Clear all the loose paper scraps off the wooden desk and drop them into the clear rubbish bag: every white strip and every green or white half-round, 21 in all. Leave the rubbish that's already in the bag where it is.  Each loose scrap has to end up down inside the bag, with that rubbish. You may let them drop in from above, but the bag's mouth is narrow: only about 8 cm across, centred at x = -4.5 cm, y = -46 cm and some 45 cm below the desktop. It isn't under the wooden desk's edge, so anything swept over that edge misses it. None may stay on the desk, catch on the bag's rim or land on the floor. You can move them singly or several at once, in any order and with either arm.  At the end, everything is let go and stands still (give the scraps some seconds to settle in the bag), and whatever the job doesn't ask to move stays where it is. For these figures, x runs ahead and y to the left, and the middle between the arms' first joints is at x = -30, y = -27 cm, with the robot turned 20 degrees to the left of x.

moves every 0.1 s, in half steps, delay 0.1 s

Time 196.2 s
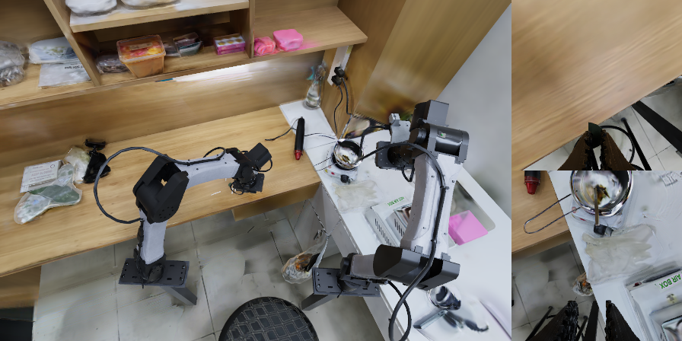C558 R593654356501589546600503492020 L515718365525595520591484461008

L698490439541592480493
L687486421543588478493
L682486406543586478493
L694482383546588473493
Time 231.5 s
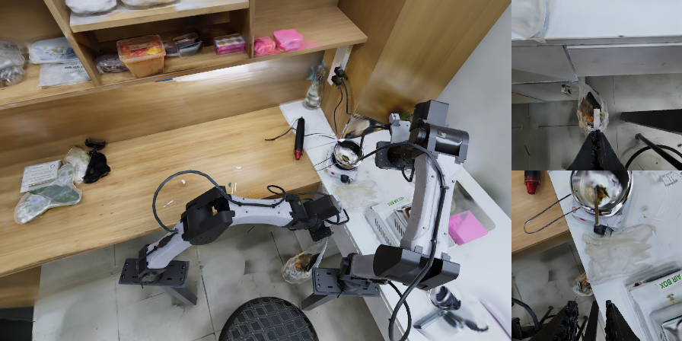C558 R593654356501589546600503492020 L568717330558580514524499403002

L514472510506502489499
L510480508505502493499
L505490507
L501500504
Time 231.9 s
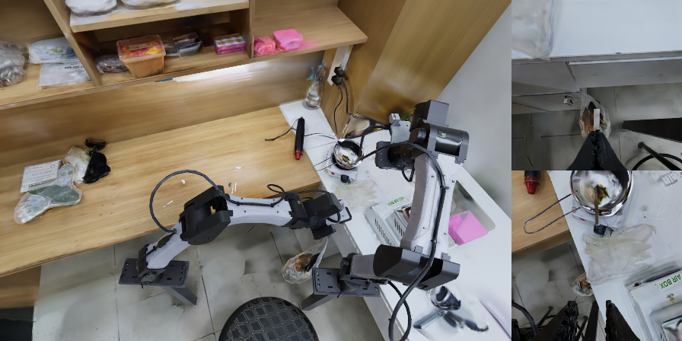C558 R593654356501589546600503492020 L569713330562577515523501403002

L499504504
L498504502
hold
hold
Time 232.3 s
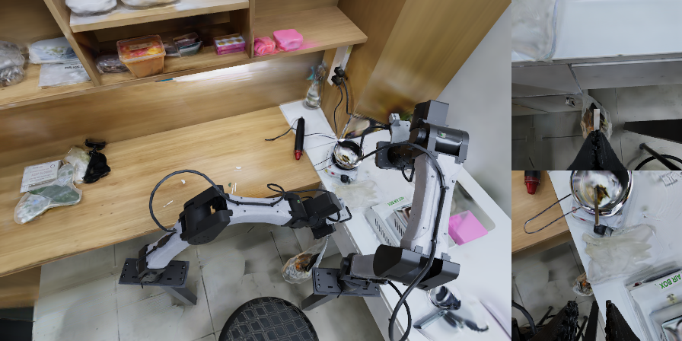C558 R593654356501589546600503492020 L569713331562577516523501403002

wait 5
L500502498498500500523
L500502498498500500523
L500502498498500500515
hold
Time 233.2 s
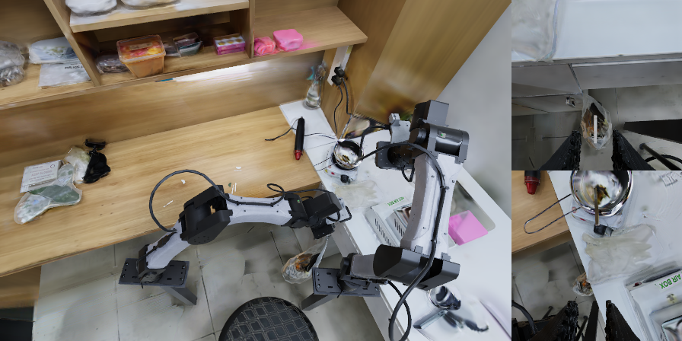C558 R593654356501589546600503492020 L569713331562577516523501403023

hold
hold
L494504509498496500500
L477506539494486503500
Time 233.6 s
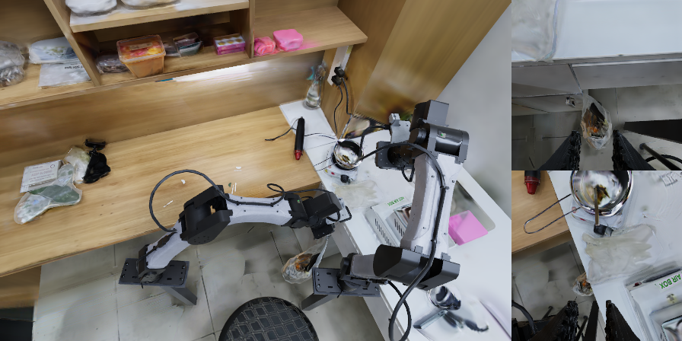C558 R593654356501589546600503492020 L569713331562577516523501403023

L448512583489472508500
L410518630484456511500
L367520665477440516500
L330520680471426518500
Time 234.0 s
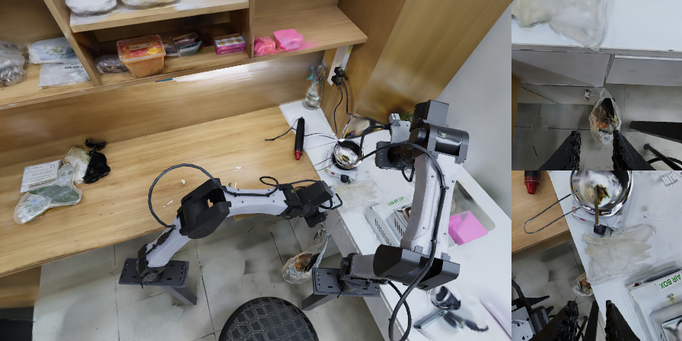C558 R593654356501589546600503492020 L559716350555580523541498409023

L296518676465416519500
L265522661460408517500
L240528637457402518500
L222530606454398517500
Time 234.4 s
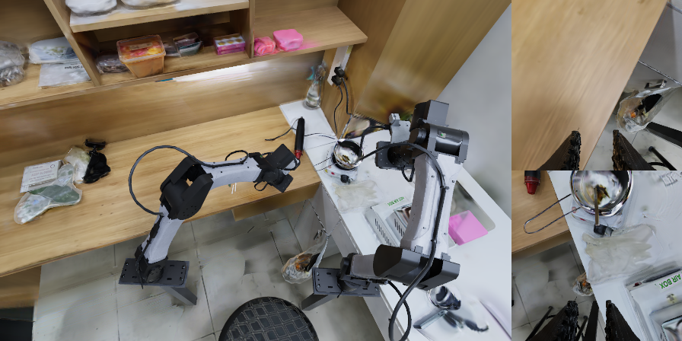C558 R593654356501589546600503492020 L523718383536587533579490439023

L216530568452396513500
L219528531451396511500
L233524498453398509500
L258520467454402506500
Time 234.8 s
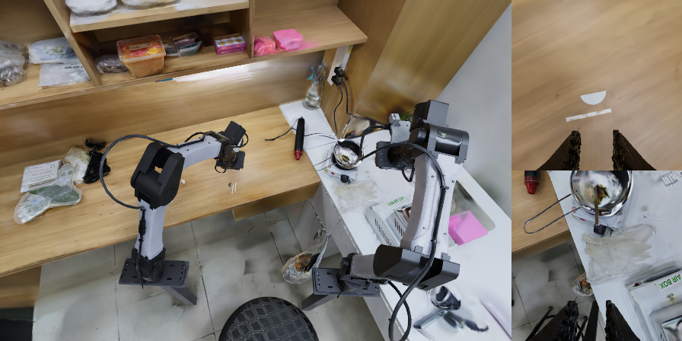C558 R593654356501589546600503492020 L476721399514595529599487495023

L288518443456410504500
L324516428460420501500
L360512422464432501500
L399510425467446500500
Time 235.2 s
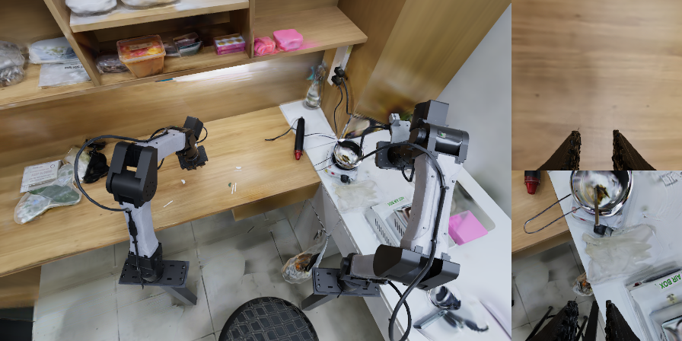C558 R593654356501589546600503492020 L443723395503598519591490541023

L441508434474464501500
L474506446480480500500
L494506454482490499500
L501504461484494501500
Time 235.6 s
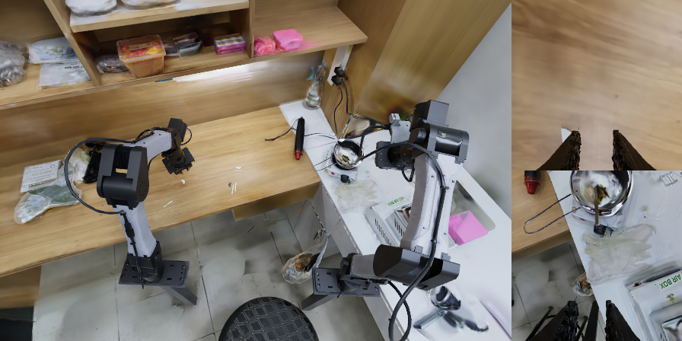C558 R593654356501589546600503492020 L435723392501599515584492553023

L499504464486496501500
L499504464486498501500
L499504464486498501500
L500502467486498501500
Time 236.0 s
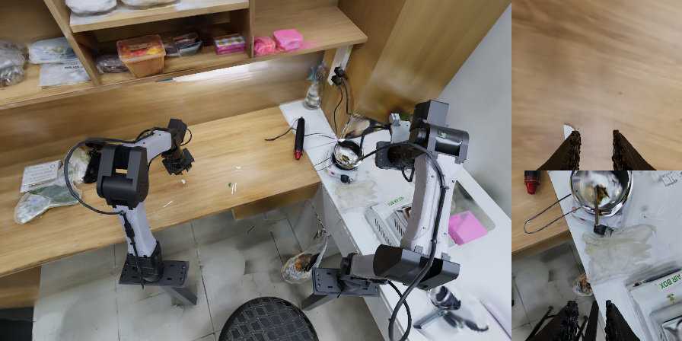C558 R593654356501589546600503492020 L435724390500599513584493554023

L502502475490498500500
L503502485494500499500
L503500493
hold
